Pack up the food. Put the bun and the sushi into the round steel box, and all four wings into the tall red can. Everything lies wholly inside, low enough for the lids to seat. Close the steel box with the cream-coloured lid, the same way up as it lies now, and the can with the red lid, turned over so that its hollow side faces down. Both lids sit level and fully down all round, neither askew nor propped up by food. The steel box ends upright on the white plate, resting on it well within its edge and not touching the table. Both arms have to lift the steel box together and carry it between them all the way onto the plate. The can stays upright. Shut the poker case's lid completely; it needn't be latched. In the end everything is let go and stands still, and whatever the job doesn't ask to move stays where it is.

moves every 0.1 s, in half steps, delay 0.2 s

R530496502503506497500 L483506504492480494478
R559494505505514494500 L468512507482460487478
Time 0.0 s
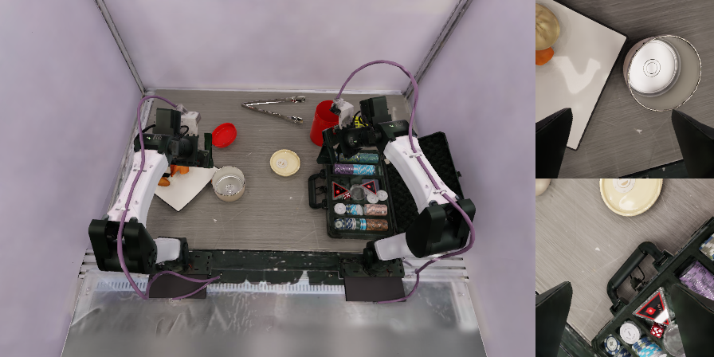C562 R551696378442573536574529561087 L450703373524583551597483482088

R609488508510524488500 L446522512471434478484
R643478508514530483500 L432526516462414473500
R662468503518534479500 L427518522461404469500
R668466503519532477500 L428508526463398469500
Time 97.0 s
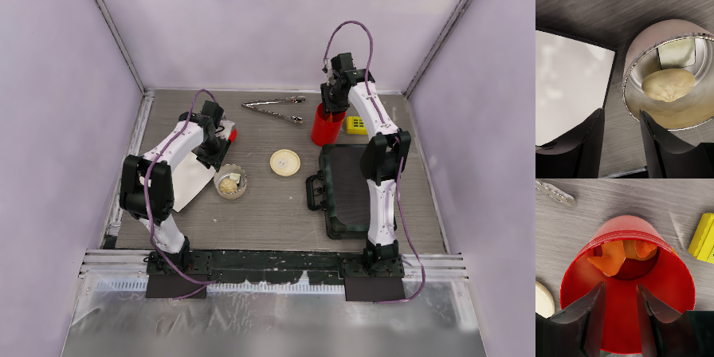C562 R560709432489587547598501521026 L458722379509597521592500461030

R424456407512470508500
R390506401511458509500
R367546406512450510500
R361558417514446512500
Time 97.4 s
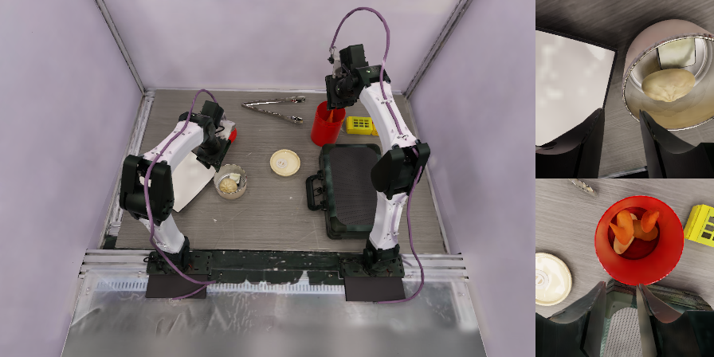C562 R557692420484582555597501526026 L458722379509597521592500461030

R363554426520448514500
R366546429524448515500
R368546427525448516540
R368546427525448516540
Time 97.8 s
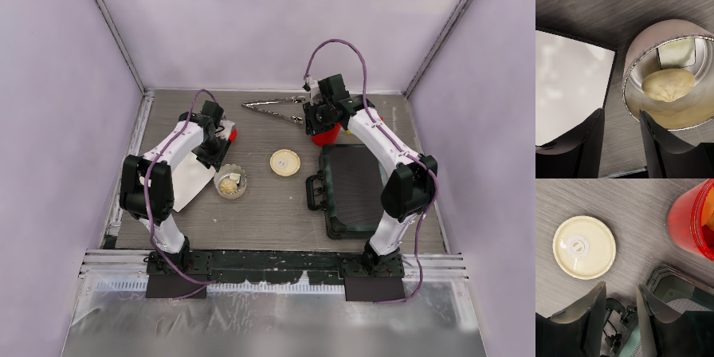C562 R538701402467579551588505548026 L458722379509597521592500461030

R368552427525448516540
R369558426524450515524
R370564424523450517519
R371564423523450517508
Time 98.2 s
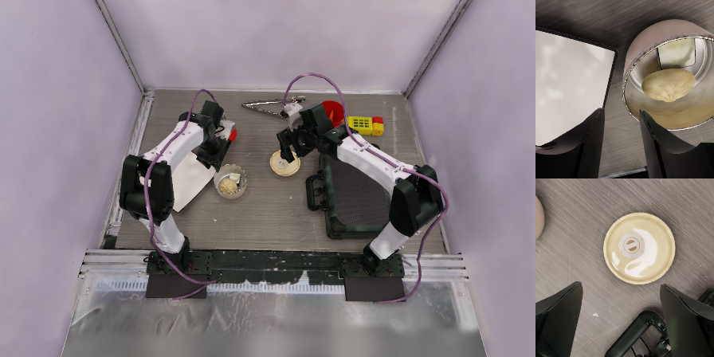C562 R520709388450572548573506568074 L458722379509597521592500461030

R375566425523452517500
R378570428523454517500
R396570441518462513500
R417574453514468509500
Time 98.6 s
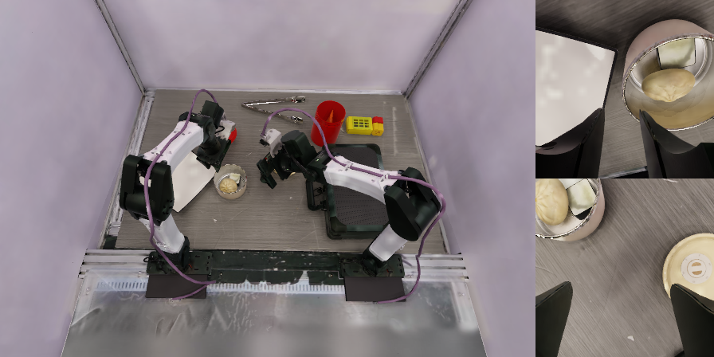C562 R503718374435564540556505583087 L458722379509597521592500461030

R448556475510478503500
R468538491509486502500
R481530497506490500500
R488536495503492497500
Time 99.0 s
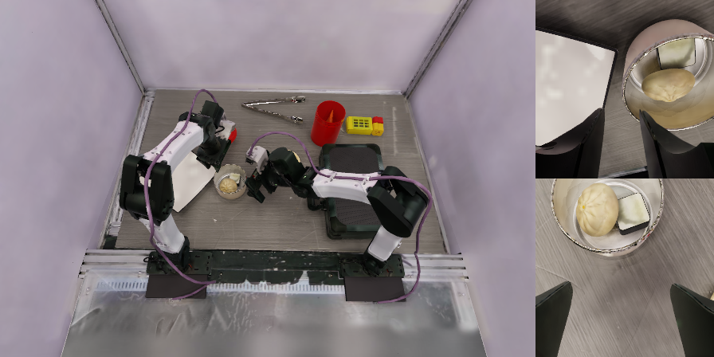C562 R492724367427558535545502590087 L458722379509597521592500461030

R494542492500492494500
R495544490499492492500
R498542490496492492500
R498528490498494493500
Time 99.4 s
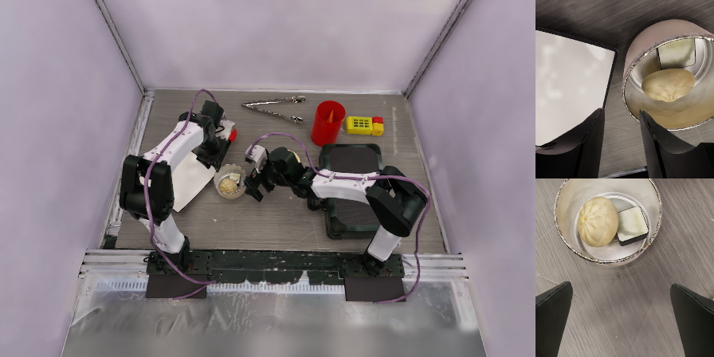C562 R490723368425555536544501590087 L458722379509597521592500461030

R497510495
hold
hold
hold
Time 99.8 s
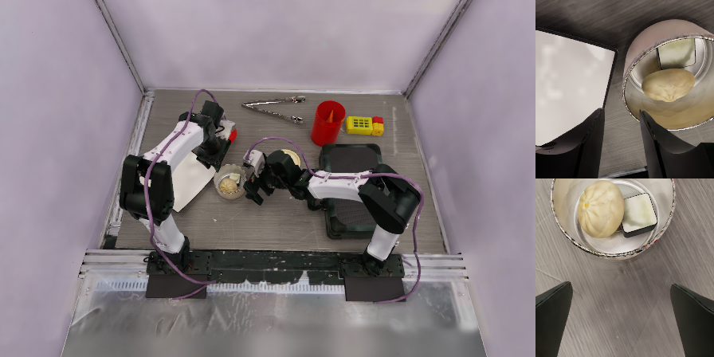C562 R490728367426559533541500591087 L458722379509597521592500461030

hold
R483508504 L502518501
R467520508 L504536501
R453526512500502503500 L503552500
R441518521503504505500 L501564493
R441494529505506510500 L499566489
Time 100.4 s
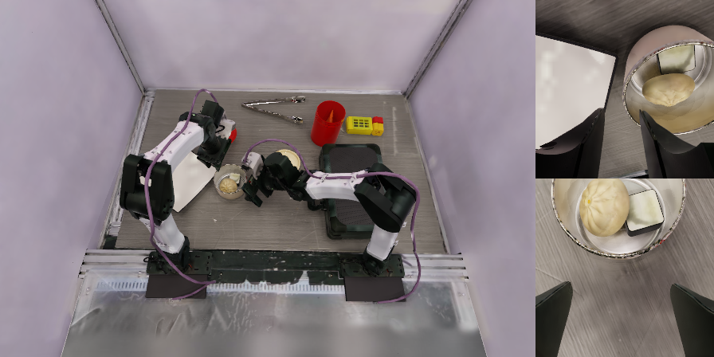C562 R489732366427560531539501592087 L459723380509597523592500461030

R442480535507508511500 L499562492
R457472532505508510500 L501544493
R474474525504508508500 L501532490
R485478518500508506500 L499520489
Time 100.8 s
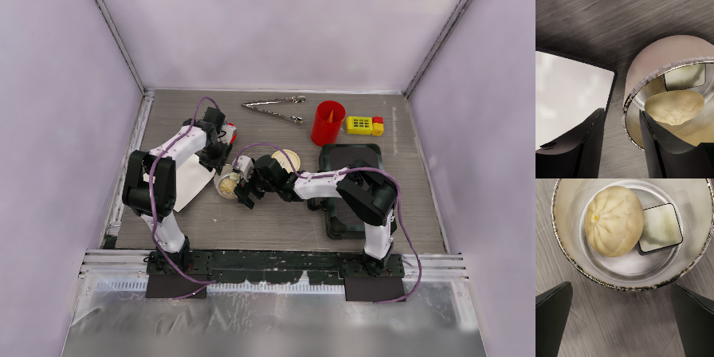C562 R482736367426560529537500593087 L459730380509597522592500461030

R490480515500508506500 L499516486
R490482515500508506500 L497516482
R490482515500508506500 L497516482
R491484514502506504500 L497514482
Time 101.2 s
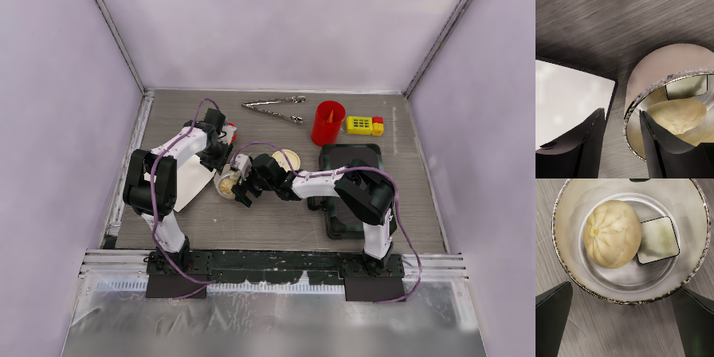C562 R480735368425559530537500593087 L459732381509597523592500461030

R494488510 L501508490
R498494506 L501504496
hold
hold
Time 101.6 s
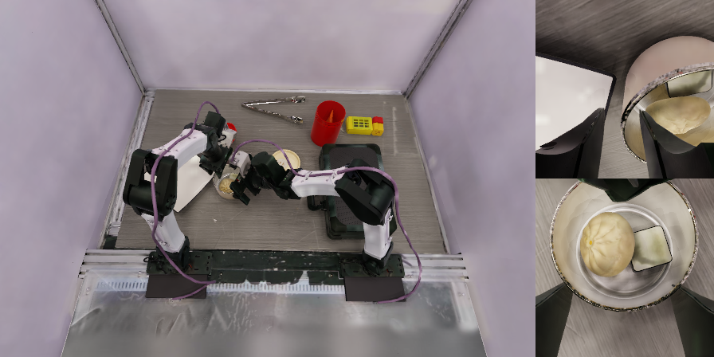C562 R479733370425557532540500592087 L459734379509597521592500461030

hold
hold
R501502498498500499477 L501500498500500500470
R501502498498500499477 L501500498500500500470
R501502498500500500482 L500500500500500500481
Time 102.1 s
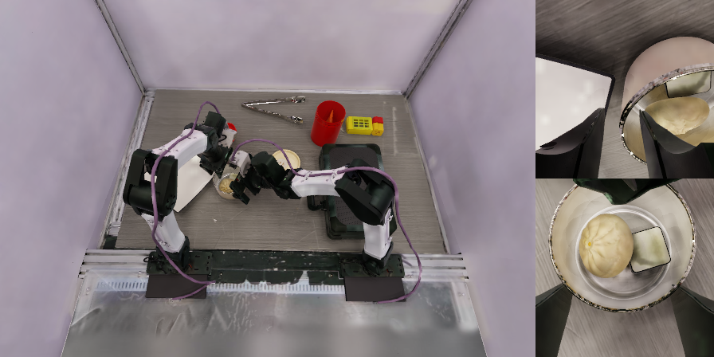C562 R479733370425557533540500591085 L459734379509597521592500461024

R496496499 L507500495498500496495
R496496499 L507500495498500496495
R497496500 L507500495498500496495
R497496500 L507500495
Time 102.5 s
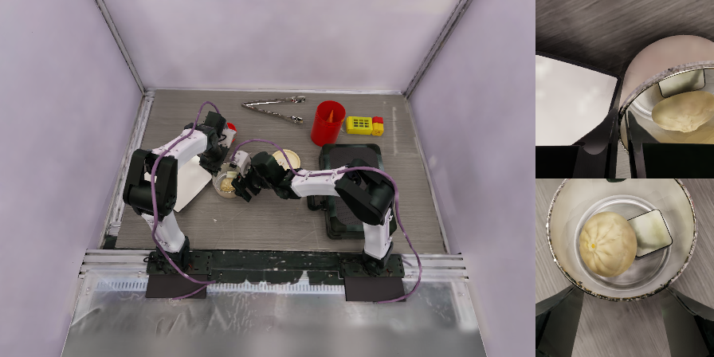C562 R480734370426559534541500591067 L458734380507597522592502461005

R496480499500498506500 L508484475490502494495
R497462500504498508500 L509468455478504492495
R496444499505500512500 L508448462481508492495
R494424500507500516500 L512428471485512490496
R479412506510502519500 L501422490495516488496
R465404510513502522500 L492418506503520484496
R437418515513502522500 L463432510503520484496
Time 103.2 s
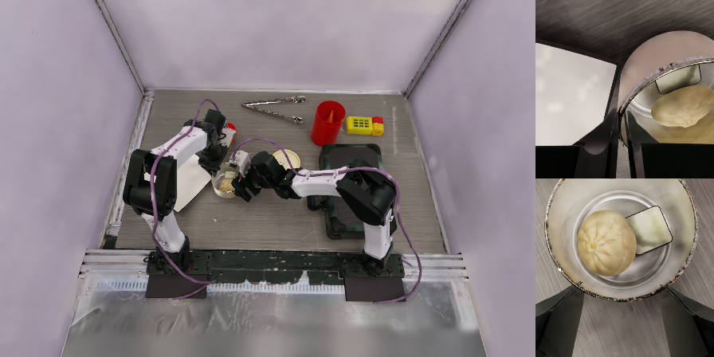C562 R479732369425558532540502591066 L457730378506598518592502460004

R414428521512502520500 L442444513503518484496
R397442526513504519500 L423456514502516488496
R389458526511504517500 L417468511502516491496
R391462523511506517500 L417472511501516493496
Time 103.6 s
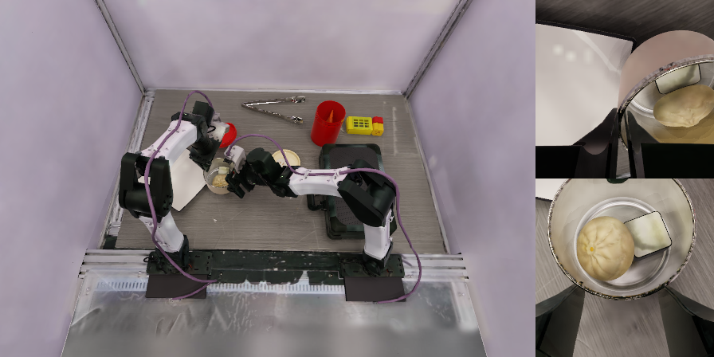C562 R472725370422552534541501591065 L450724380510598518590499457004

R394464523510506519500 L419474513502516491496
R396464524510506519500 L422476512501516490496
R397468526510506519500 L423482511496514489496
R398472524509508521500 L424486519498512490496
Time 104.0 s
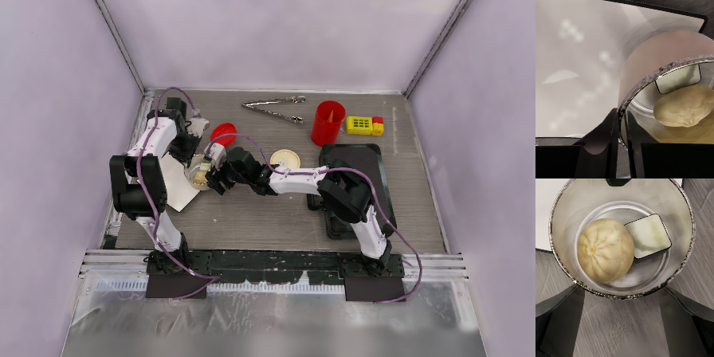C562 R455724373419547536541500591065 L433723383509598520590501457004

R400474523509506521500 L425488523499508489496
R412480517509506518500 L433494527503504490496
R423486514507506516500 L442498532508500491496
R448500506505504510500 L469512518505500491496
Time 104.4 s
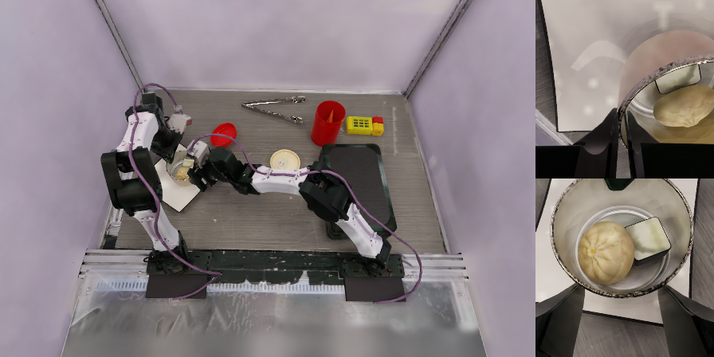C562 R440724377417540538542500591065 L418723387508598520590501456004

R467512501502504507500 L488524511503502490496
R482514500500502503500 L506528502499504489496
R487518497 L510532495498502487496
R488516495 L513532488495502488496
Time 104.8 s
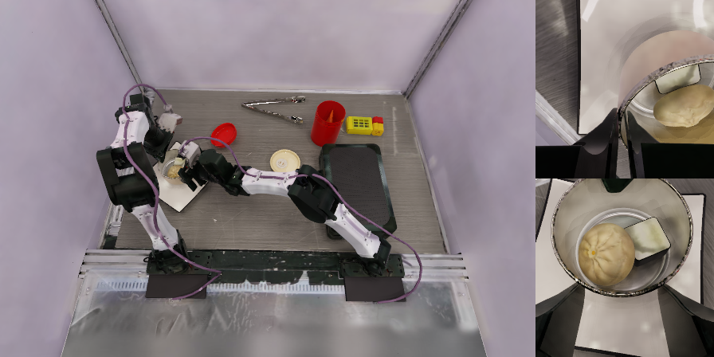C562 R433727379417537541544499590065 L412725389508597522591502458004

R490514494499500502500 L514530480492502488496
R490502494 L506518490496500492496
R490498494 L500514494498500496496
R491498492 L502512488
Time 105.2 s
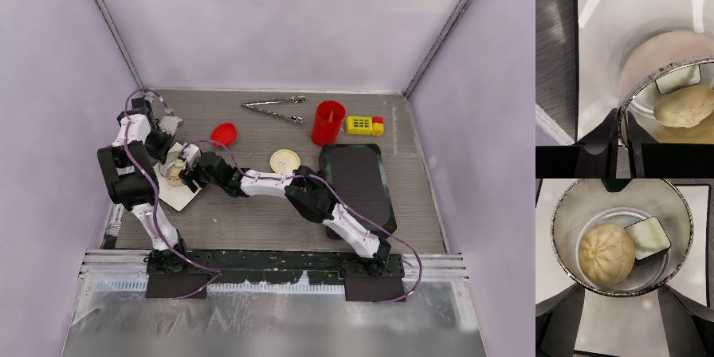C562 R433731379417538541544499590065 L411729389508597522591502458004

R491500492 L503512484495500496496
R492498494500500503523 L504512483494500498540
R492500494502500501523 L504510483493500496540
R495500493500500500517 L503508484494500498533
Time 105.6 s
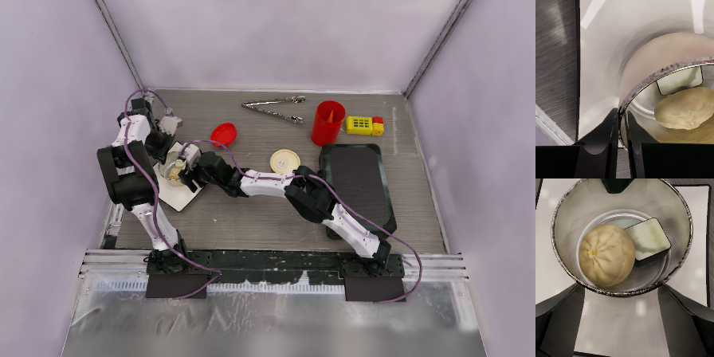C562 R433731379417538542545500589068 L411730389508597523591502458007

L497498495
R505502504 L494498495
R506504508 L494498495
R506504505 L495498496
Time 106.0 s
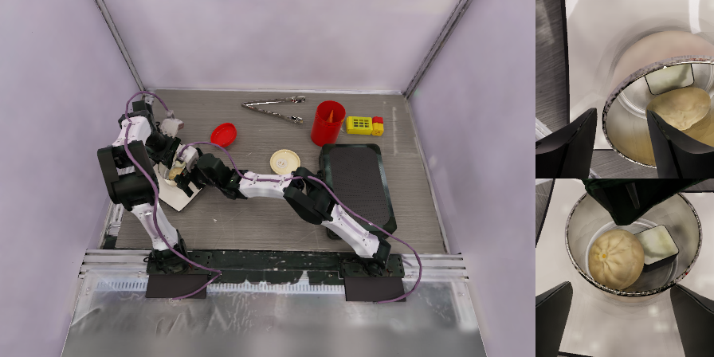C562 R431730377416536541544500590087 L412731388510597521591499458043

R506506505 L494498498
R506508505 L493498499
R507508504 L494498500
R506506502 L493498502
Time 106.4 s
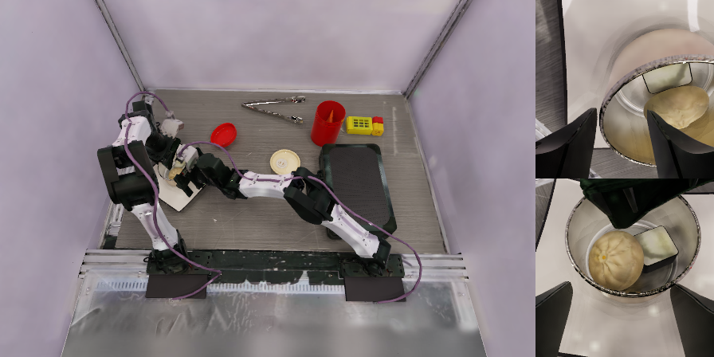C562 R431730377416536541544500590087 L413731387511597520591499458043

R504506501 L495498503
R503504503 L495498503
R502502501 L495498503
L497498503
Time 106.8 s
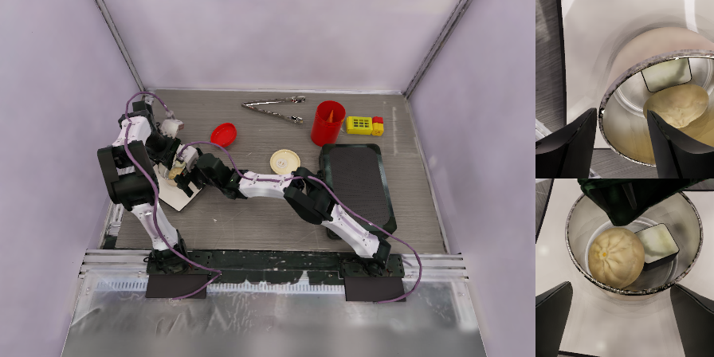C562 R431731377417537541544500590087 L413731387511597520591499458043

L497498503
L497498503
L497498503
hold
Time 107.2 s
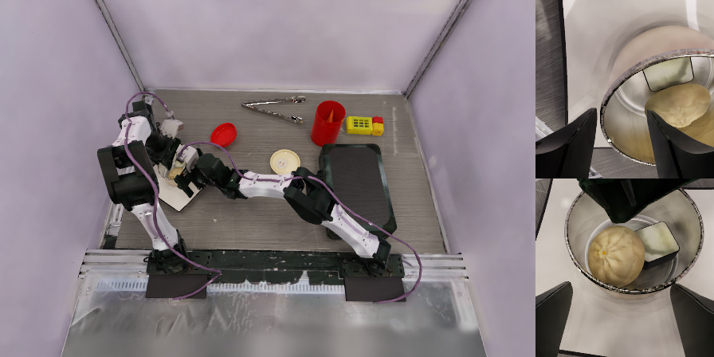C562 R431731377417538540544500590087 L412731387510597520591500458043

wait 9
R523484488 L499476502
R546470479 L496450502
R580448468497500503500 L498418506498496499500
R598400468498502512500 L502400501497494497500
R591338514487508537500 L529416509489464491500
R586316559473514556500 L558442515479434485500
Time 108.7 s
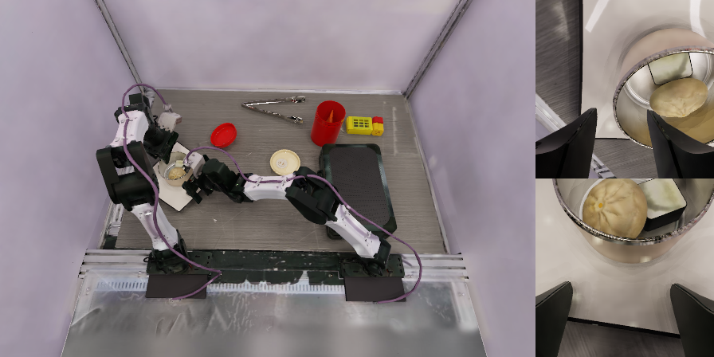C562 R440737373420546539544500590087 L411723390509597523591502458043

R580324607456518570500 L581480522471408478500
R584350626442518572500 L597510527467396474500
R580368620434514572500 L597524527467388474500
R570366603431510575500 L592524531470382477500
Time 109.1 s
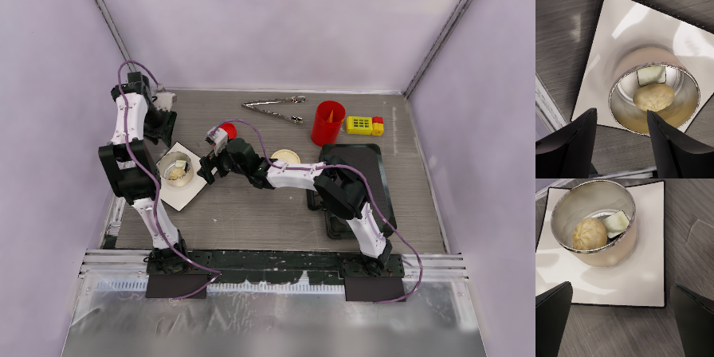C562 R454715385416532544551520584087 L417712398508597523598496481043

R561342598433510582500 L590526539473378480484
R552326596436508585500 L590532542473378480484
R555332602436508585460 L592544546473378480489
R560352606433508582460 L591554548473378480500
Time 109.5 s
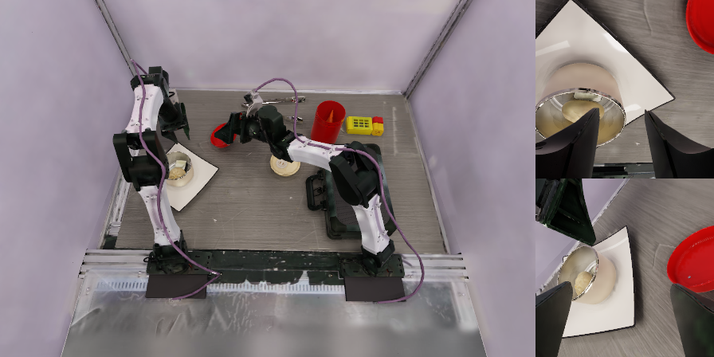C562 R468702408415519549549562562087 L431715405510598515594486532034

R562382610430508577460 L579554543476392482500
R563402611427508571487 L569550540480406486500
R548424585437504559492 L545530530489434491500
R538438564446502549500 L526512522495458493500
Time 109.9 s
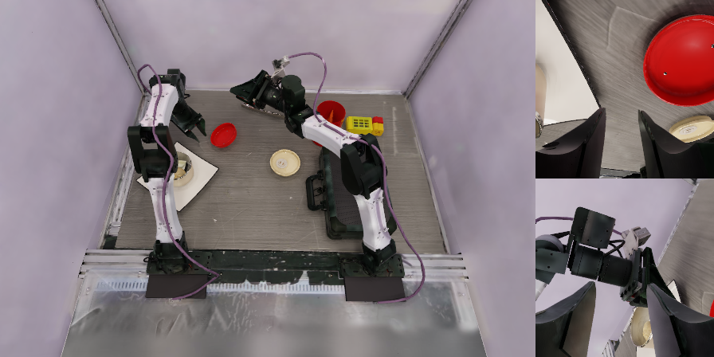C562 R478678428417499556523590537041 L444723412511599508565487575028

R518468528461498530500 L514502514498476496500
R499492504473494516500 L508500509500486497500
R492510494482494506500 L507504504500490497500
R492514494487494502500 L507506501497494497500
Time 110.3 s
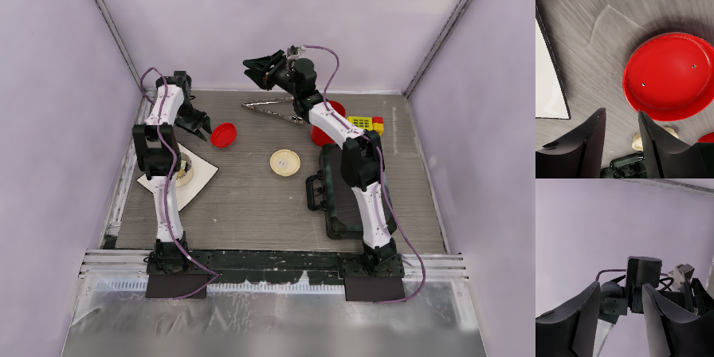C562 R485667440421491561501599516037 L447725415512599508548487587028

R492512494492494501500 L506508500
R492510494494494500500 L505508497
R494508495 L504506495
R497504495 L503500497
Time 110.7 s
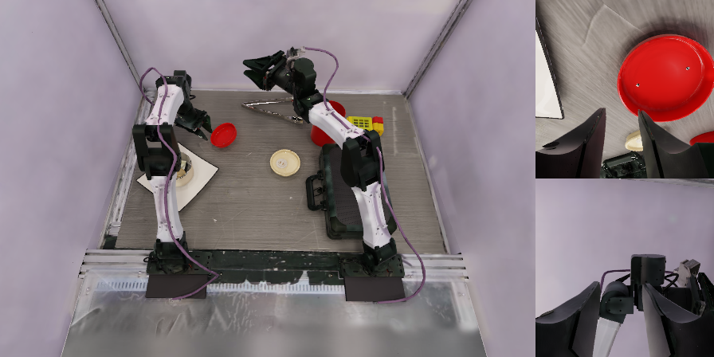C562 R485668440421493561499599511037 L448725416512599508545487588028

R497500495
R498496496
R498496499
hold
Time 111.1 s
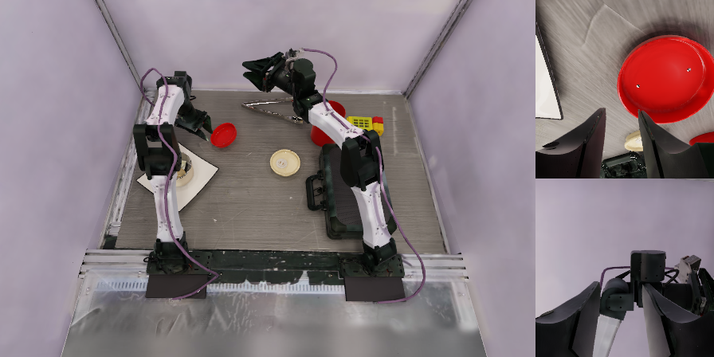C562 R484669439420494559499600509037 L448726416513599508545487589028

hold
hold
hold
hold
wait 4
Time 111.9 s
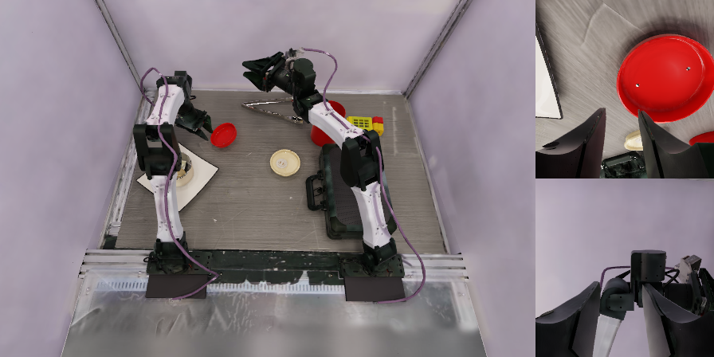C562 R484668439420493559499600509037 L448726416513599508545487588028

L507516495502498501500
L511532491502496504500
L519548484499494504500
L519546487503492505500
L516530500509492505500
L512524508512492505500
L508514512512494505500
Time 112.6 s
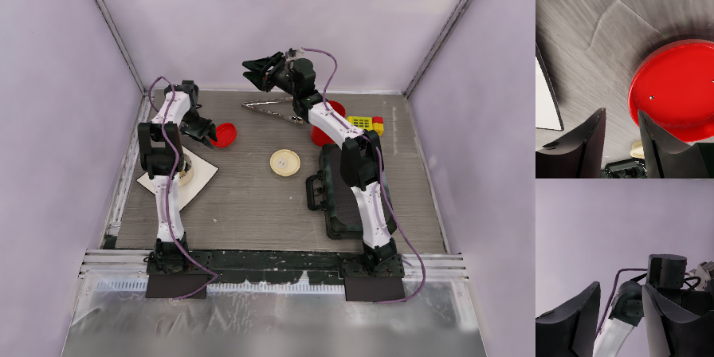C562 R484668439420493559499600509037 L452735412513599502545492589028

L508514512512494505500
L504506508510494503500
L499502504507494504500
L495496503507494504500
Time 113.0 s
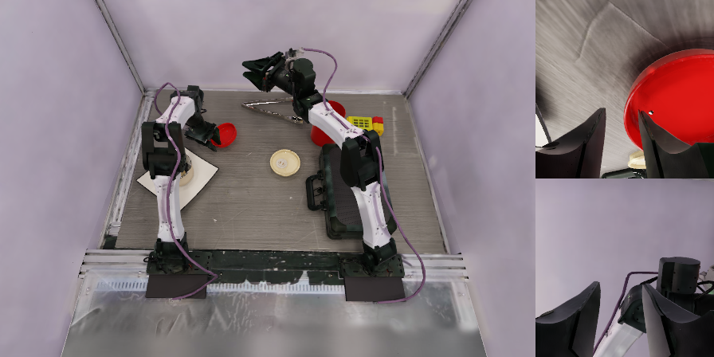C562 R484668439420493559499600509037 L455740412512599504545491589028

L492492504507496504500
L492492501506496505500
L493490499505496504500
L494486500505496504500
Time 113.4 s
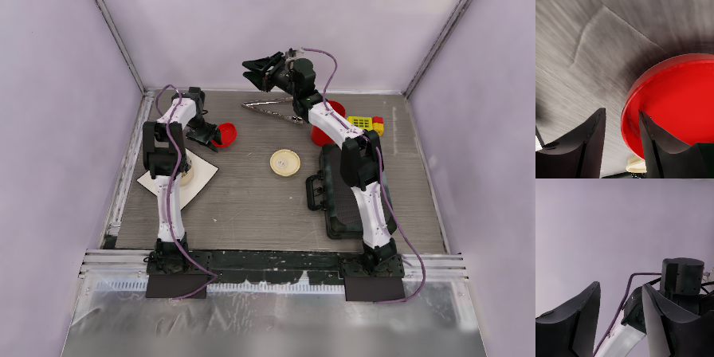C562 R484668439420493559499600509037 L455741413512599505544490589028

L496482505506498502500
L496484505
L499492502
hold
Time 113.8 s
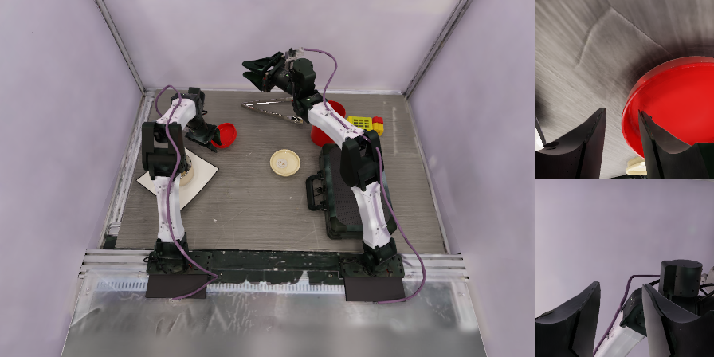C562 R484668439420493559499600509037 L454740413510599507543489590028

L500506497
L500506497
L501506498
L501506498
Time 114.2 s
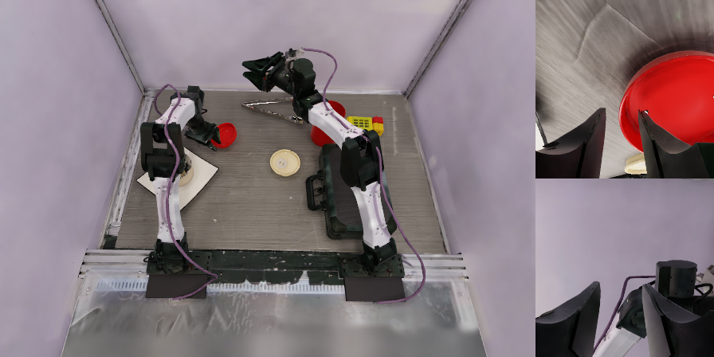C562 R484668439420493559499600509037 L454739413510599509543488590028

L501506498
L500504497
L501504498
L501504498
L501504498
L501504498498500499472
L501504498498500499472
L501504498498500499482
L501504498
L501504498
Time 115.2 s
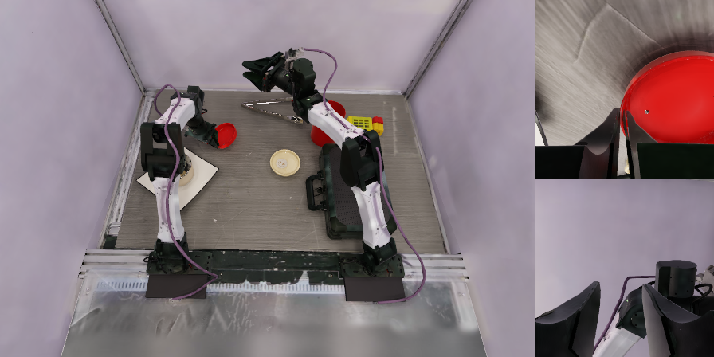C562 R484668439420493559499600509037 L454739413510599509543488590003

L501504498
L500482497
L500458497
L502430501500498494498
L506402508502498488498
L518372515508494462498
L530352515508490438498
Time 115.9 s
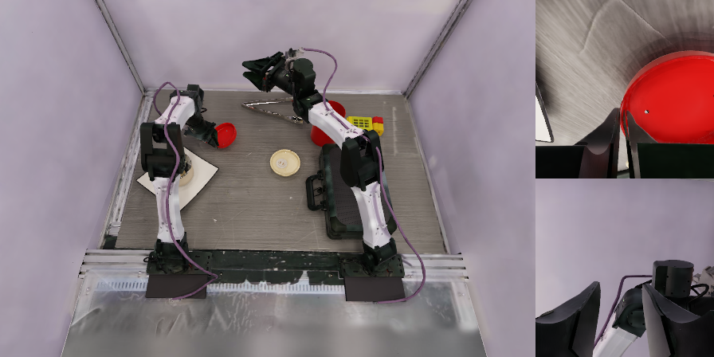C562 R484668439420493559499600509037 L454735412510599507543490590003

L539334512509486416498
L540314518510482401498
L550300519514482394498
L560288519515484389498
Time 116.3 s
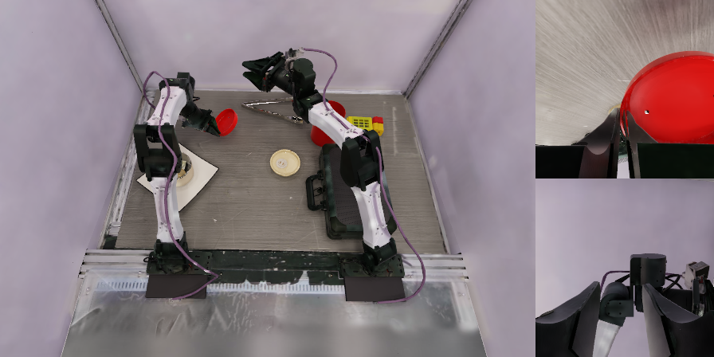C562 R484668439420493559499600509037 L458720415534594509535479591003

L564282517518486389498
L560272519519484388498
L545292517522486403498
L532318511521488416498
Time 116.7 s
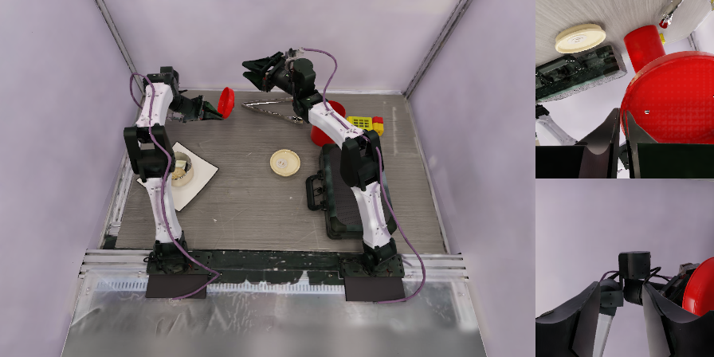C562 R484668439420493559499600509037 L465700419571569516512467594003

L515364507521494441498
L503400505517498462498
L497424503518502476498
L496440499514502483498
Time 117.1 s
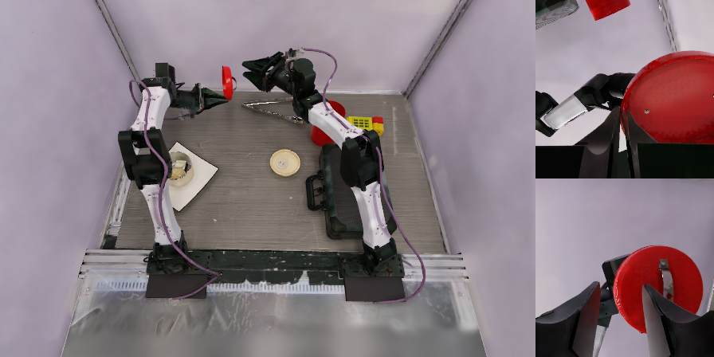C562 R484668439420493559499600509037 L470683421587542525492463593003

L494446495514504486498
L494450492515504489498
L494456492512502492498
L495462493512502495498
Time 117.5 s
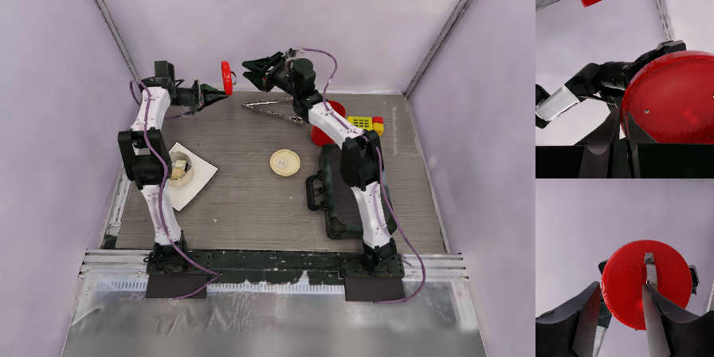C562 R484668439420493559499600509037 L470679422590536525489462592003

L497470495508500496498
L500486497
hold
L500512503
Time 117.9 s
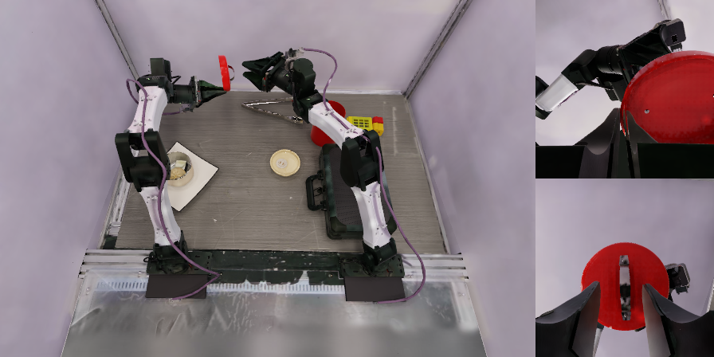C562 R484668439420493559499600509037 L470673421591532527489457590003

L500514503
L500514503
L500512503
L499512502
L499512502
L499512502
L500510503
L500508503
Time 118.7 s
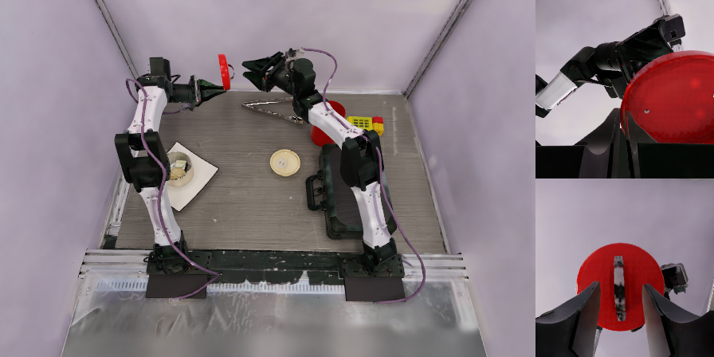C562 R484668439420493559499600509037 L470673421591531527488457590003

L500508503
L500508503
R487500497504494498500 L500508503
R475500492511488496500 L500508503
R464502490508488496500 L499506502
R458514488504490495500 L499506502
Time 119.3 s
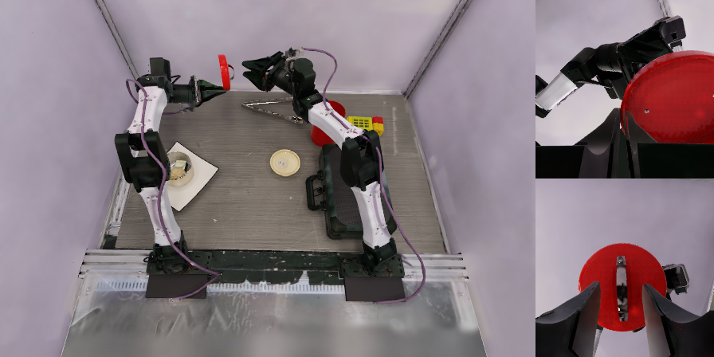C562 R484667439419492559498599511037 L470673421591531527488457590003

R457520489498494496500 L499506502
R458520491498496496500 L500504500
R474518496 L500504500
R489516501 L500504500
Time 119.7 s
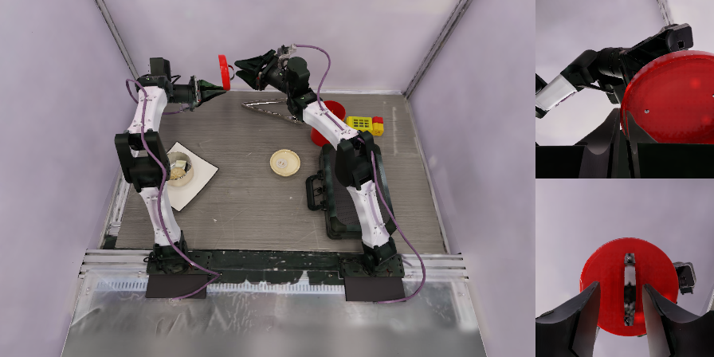C562 R478666437417490554498599515037 L470673421591532527488457590003

R499516507 L500504500
R505514510 L500504500
R504514508
R505514510
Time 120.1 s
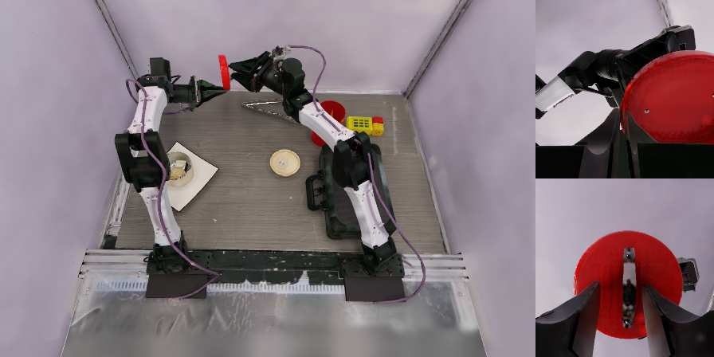C562 R475667436416491553498599515037 L470674421591532527488458590003

R504512508
R504512508
R504508508
R505502507
R505498504
R502494501
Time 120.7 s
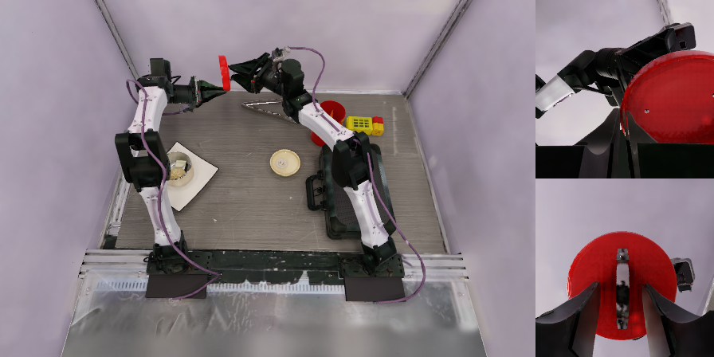C562 R474669436416492553500599514037 L469674421591532527488458590003

R500494500
R501494498
R501494498
hold
hold
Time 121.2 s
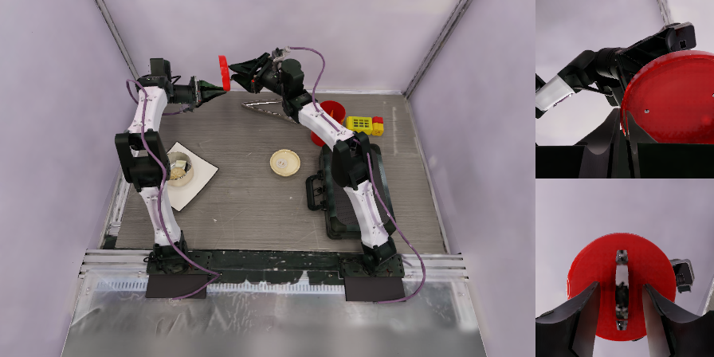C562 R474669436416492553500599514037 L469674421591532527488458590003

hold
R500498500500500500464
R500498500500500500464
R501498498500500500477
R501496498500500500490
R500496500500500500490
